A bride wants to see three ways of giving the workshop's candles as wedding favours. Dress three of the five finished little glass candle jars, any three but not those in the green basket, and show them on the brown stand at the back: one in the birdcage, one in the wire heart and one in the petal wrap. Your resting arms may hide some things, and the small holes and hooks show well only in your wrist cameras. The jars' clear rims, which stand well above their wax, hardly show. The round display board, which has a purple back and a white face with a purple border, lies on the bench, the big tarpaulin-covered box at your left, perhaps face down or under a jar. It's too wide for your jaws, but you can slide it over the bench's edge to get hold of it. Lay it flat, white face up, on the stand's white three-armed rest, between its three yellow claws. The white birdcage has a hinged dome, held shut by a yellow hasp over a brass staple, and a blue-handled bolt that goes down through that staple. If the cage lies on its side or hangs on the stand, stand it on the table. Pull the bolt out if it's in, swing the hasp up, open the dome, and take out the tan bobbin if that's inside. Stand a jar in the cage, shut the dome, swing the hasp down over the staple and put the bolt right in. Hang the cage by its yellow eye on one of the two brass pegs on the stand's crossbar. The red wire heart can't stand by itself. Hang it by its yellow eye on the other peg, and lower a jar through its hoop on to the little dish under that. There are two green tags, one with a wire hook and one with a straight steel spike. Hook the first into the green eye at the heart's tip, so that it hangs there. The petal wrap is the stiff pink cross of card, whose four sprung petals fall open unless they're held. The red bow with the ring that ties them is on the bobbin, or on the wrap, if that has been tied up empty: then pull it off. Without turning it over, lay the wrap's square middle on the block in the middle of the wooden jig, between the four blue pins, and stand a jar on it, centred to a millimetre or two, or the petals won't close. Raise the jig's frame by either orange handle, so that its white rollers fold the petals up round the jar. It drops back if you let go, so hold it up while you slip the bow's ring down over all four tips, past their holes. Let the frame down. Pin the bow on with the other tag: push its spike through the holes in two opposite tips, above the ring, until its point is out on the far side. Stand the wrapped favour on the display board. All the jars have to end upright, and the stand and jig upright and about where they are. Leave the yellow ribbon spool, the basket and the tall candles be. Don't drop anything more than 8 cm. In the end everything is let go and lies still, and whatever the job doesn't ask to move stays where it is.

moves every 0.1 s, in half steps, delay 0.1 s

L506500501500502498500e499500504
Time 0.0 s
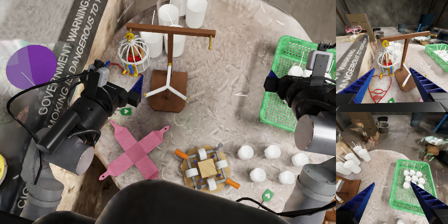C572 R584663333510559580599500487104e564653225 L471667338540529587591500459103e422657217

L526498500497506494500e497502517
L553494500493510491500e493504533
L581492497488516486500e492506552
L600488494483522484500e491504568
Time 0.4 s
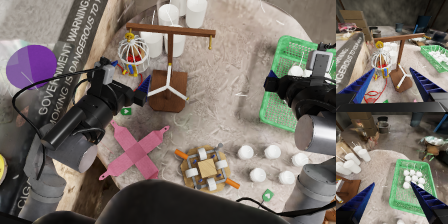C572 R584663333510559580599500487104e564653225 L479666338546530584589493454103e421657222

L611490487479524483500e489500583
L616488478477526485500e488494593
L613496470472526492500e490488603
L602500468471524498500e493478612
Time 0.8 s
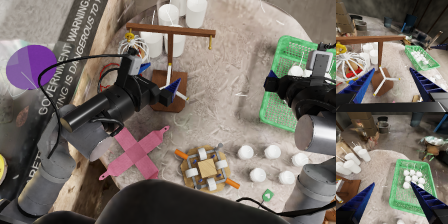C572 R584663333510559580599500487104e564653225 L501664334562537569578475443103e419656239

L586506466471520507500e496466616
L562512468470514515500e498454618
L535514478473506520500e500442615
L507516493476498526500e501430609
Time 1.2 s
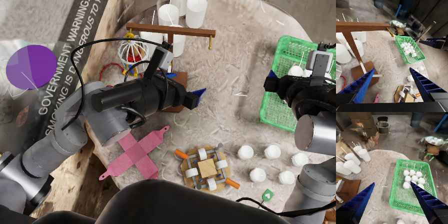C572 R584663333510559580599500487104e564653225 L517666328567554551573465442103e418649262

L481514511478490530500e504420603
L456506529483480533500e504412592
L434494545491472534500e505406582
L422480555497464531500e503404568
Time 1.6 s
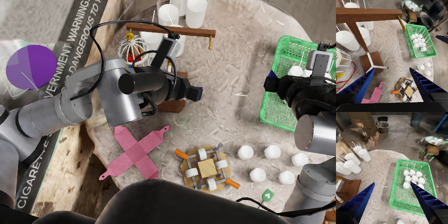C572 R584663333510559580599500487104e564653225 L511669330547575547586473456103e418632282

L410468561500460528500e503404556
L406454561504458526500e501408544
L406446559507456521500e501414532
L413442552511460517500e497424523
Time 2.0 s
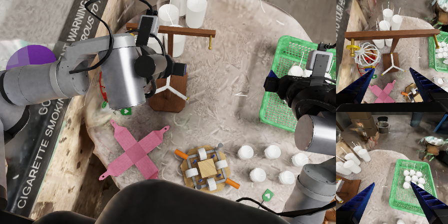C572 R584663333510559580599500487104e564653225 L492662342517581556598491484103e418614293

L420444545510464513500e496436515
L435450535509470509500e498448511
L451460524507476507500e499462506
L472476513505486505500e501478504
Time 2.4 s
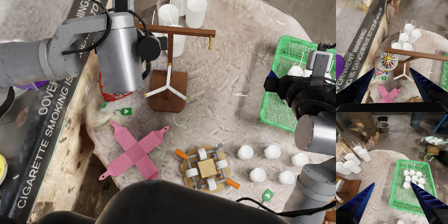C572 R584663333510559580599500487104e564653225 L477651350495578563600499508103e417602296

L489490506e498490500
L494500503
hold
hold
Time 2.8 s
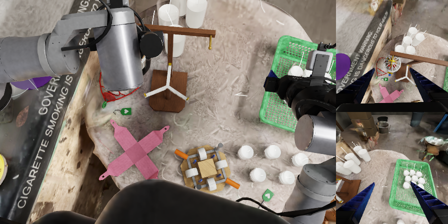C572 R584663333510559580599500487104e564653225 L475649351492576564599501512103e417599296

hold
L498516512500500500460
L497528523500500500460
L495532521498500500460
L500518510500500500475e498492500
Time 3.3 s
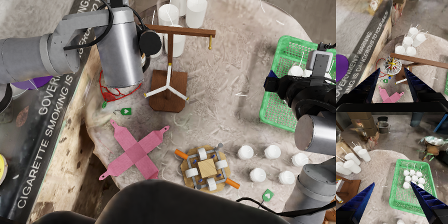C572 R584663333510559580599500487104e564653225 L474653354492576564599500513065e417600296

L500516510500500500487e498488502
L498512512
L496514511
L498512511
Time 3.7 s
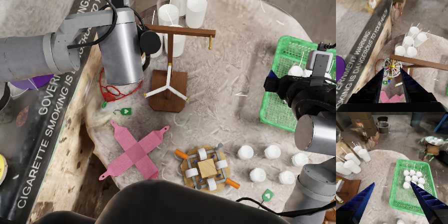C572 R584663333510559580599500487104e564653225 L474656357492576564599500513047e417599296

L500514510
L501514508
L501514508
L501510504
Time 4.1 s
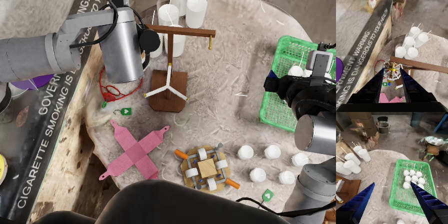C572 R584663333510559580599500487104e564653225 L474658359492576564599500513047e417600296

L502506502500502500470
L502502500500502500470e498492500
L500502500500500500481e500490500
L500500500500500500492
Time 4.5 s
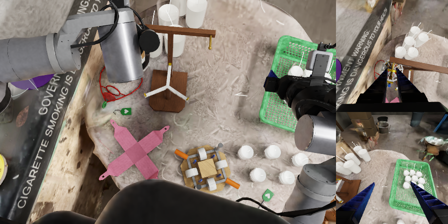C572 R584663333510559580599500487104e564653225 L474659359492576564599500512025e418600296

L500500500500500500492
L502500500500500500492
hold
hold
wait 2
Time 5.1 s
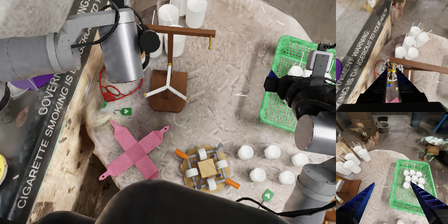C572 R584663333510559580599500487104e564653225 L474659359492576564599500512025e418599296

L499498496
L499496494
L498492486
L495490481
L497492478
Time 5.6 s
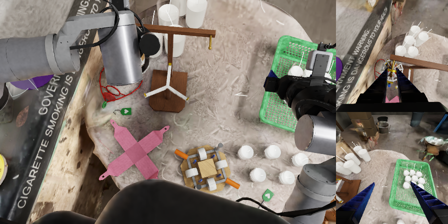C572 R584663333510559580599500487104e564653225 L474659357492577564599500512025e417599296

L499496478
L503498477
L501498480
L527498476500506500490e513488506
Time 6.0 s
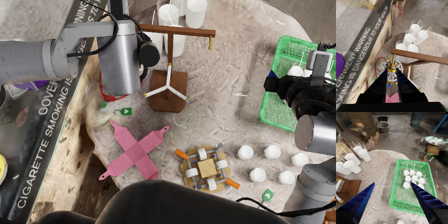C572 R584663333510559580599500487104e564653225 L474658352492577564599500512025e417599296

L552498470500510500490e530488511
L570494467502514500490
L566496467502514500490
L566496469502512500490
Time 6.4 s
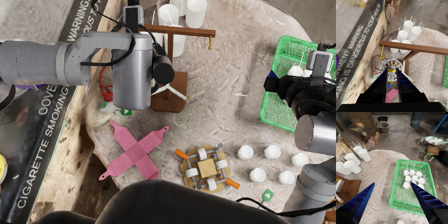C572 R584663333510559580599500487104e564653225 L484658346496577564600500505025e422598298

L556496473500510500490
L556496473500512500490e542484510
L556498473502512502490e544480509
L566496469502512500490
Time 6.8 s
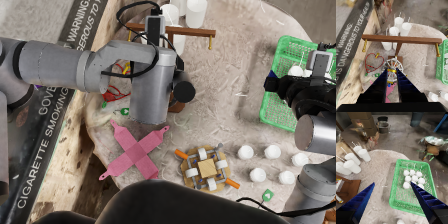C572 R584663333510559580599500487104e564653225 L496658339502577564600500497025e431598300

L545496479502508500490
L544496481500508500490
L555498475500510500490e545482501
L568498467502512500490e555478499
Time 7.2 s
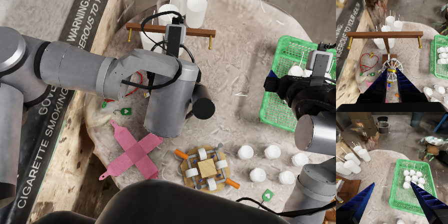C572 R584663333510559580599500487104e564653225 L507658334506577564600500490025e439597300

L546496481502508502490
L545498479500510500490
L555498475502512500490
L568498467502514500490
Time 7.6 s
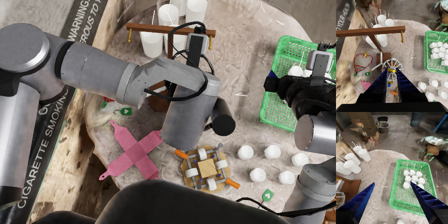C572 R584663333510559580599500487104e564653225 L518658328511577563599500483025e448594300

L540498484500506500490e534480495
L536508486500508500490e530484495
L548516480502512500490
L547518476502512500490
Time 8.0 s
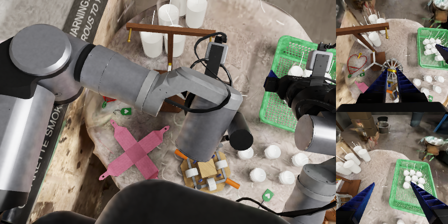C572 R584663333510559580599500487104e564653225 L528660323515577562597500476025e456593299

L536532484502512500490
L532550487502516500490
L520542487498512502490
L508546497500508502490
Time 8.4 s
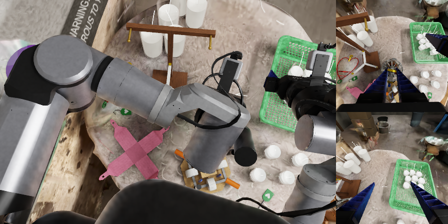C572 R584663333510559580599500487104e564653225 L536667319522576561594500466025e461598297

L506558501502510500490
L499570496498512502490
L500564500498512500490
L500558502500510500490
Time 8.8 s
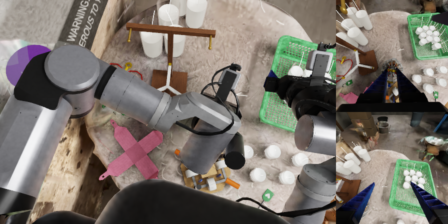C572 R584663333510559580599500487104e564653225 L538679318526577559591500459025e460603296

L496552501500508502490
L498540500
L500530500500504500490
L500518500
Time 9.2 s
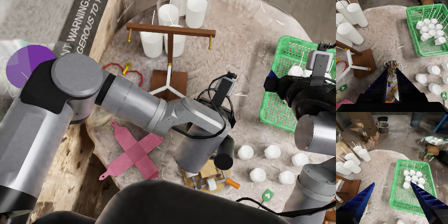C572 R584663333510559580599500487104e564653225 L537689318529577557589500455025e459608296

L500516502
L500516502
L500516500
L500514500
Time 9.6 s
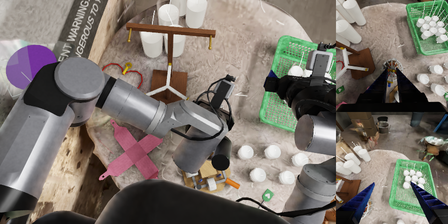C572 R584663333510559580599500487104e564653225 L537692318529577557589500454025e459610295

L502514502
L500514502
L500508502
L500504500502500500526
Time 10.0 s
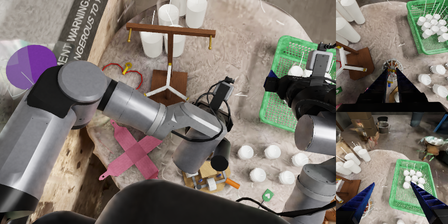C572 R584663333510559580599500487104e564653225 L537695318529577557589500454025e460612295

L500500500502500500526
L498502498500500500519
hold
hold
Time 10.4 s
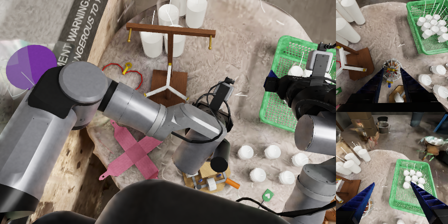C572 R584663333510559580599500487104e564653225 L537695318530576557589500454049e460612295

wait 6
R497516480500506500500 L491476483
R495532458502512500500 L483454466
R490542449502512500500e497520430 L486442460
R492542447502512500500e506516424 L480486461504512497478
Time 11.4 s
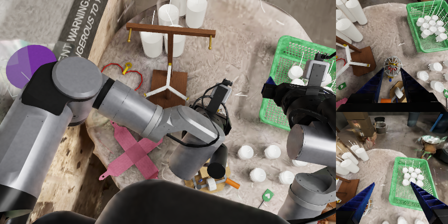C572 R583667328515558580598501482104e561655219 L534690314529576558589501454050e457610296

R493546442500512498500 L474530466505522495479
R490540451500512500500 L466552467504520497487
R490538451502512500500e496504436 L471550468506520497500
R490538449502512500500e508500432 L473550468506522497500
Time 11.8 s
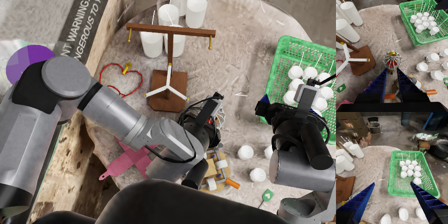C572 R583675317523557579596500472104e558658206 L530694308539572556582500443029e451612296

R490538451500510498500 L469548470504518499500
R492522473 L481526483502510500500e468532491
R495518479500504500500e518494473 L493510493e476526492
R496516476500506500500e528492471 L500500500
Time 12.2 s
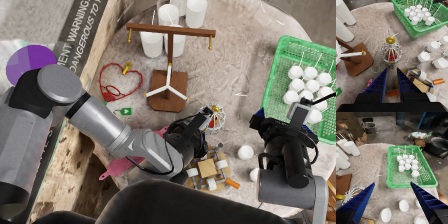C572 R581681310528557577594500466104e558658195 L526701303546571554576501435029e445618295

R494520477500504498500
R493516483500504500500
R496512485e516494483
R496508486500504500500e526492486 Le491512495
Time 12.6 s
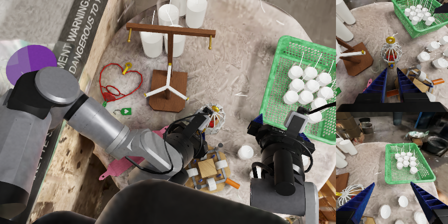C572 R581684306531556576593500462104e560657190 L526701303546571554576500435029e443619295

R498508488 Le491514493
R494510489
R498510488500502500500
R498508490
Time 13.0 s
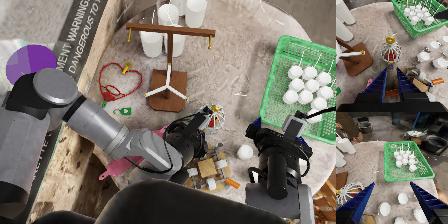C572 R581686303533556576592499461104e563656188 L526701303546571554576500435029e442620294

R497504494e515494496
Re518494499
hold
hold
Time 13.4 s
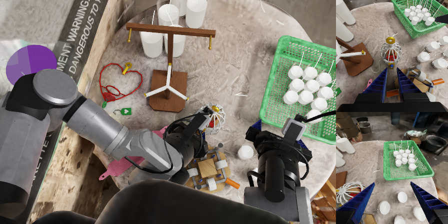C572 R581687302533557575592499460104e564655187 L526701303546571554576500435029e442621294

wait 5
L505518505
L509536509
L511548508
L510546511
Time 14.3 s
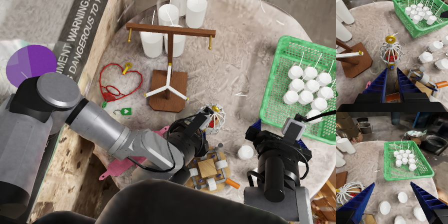C572 R581687302533556576592499460104e564655187 L527705305546570554576500435029e443623293

L505528505500500500471
L502510500500500500471e497514492
L503502495498500500484e495508495
L501502496498498498492
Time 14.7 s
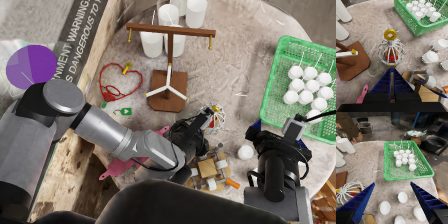C572 R581687302533556576592499460104e564655187 L528710306546570554576501435009e444626291

L500502498500500500492
L500502498500500500492
L500474498
L502446498
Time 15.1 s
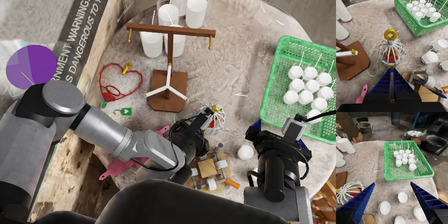C572 R581687302533556576592499460104e564655187 L528709306546571554576501435009e443625292

L504428501
L504428501
L504456501
L504482501
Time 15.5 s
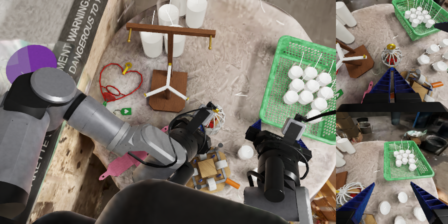C572 R581687302533556576592499460104e564656187 L528697306546571554576500435010e442620295

hold
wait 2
R485490523500502500500 L471492511
R472478543 L445486521
R462472557500502502500 L433484523
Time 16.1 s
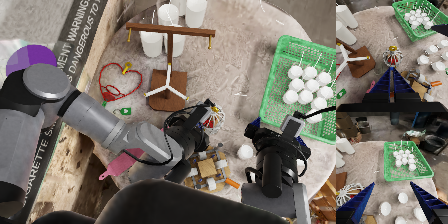C572 R579685305534556575591499459104e563656191 L524695308546570554576500435010e439617295

R477484536e515500556 L457490511
R475486532498502502500e522496551 L457490511
R471486533 L446486517
R460478543500502500500 L433484523
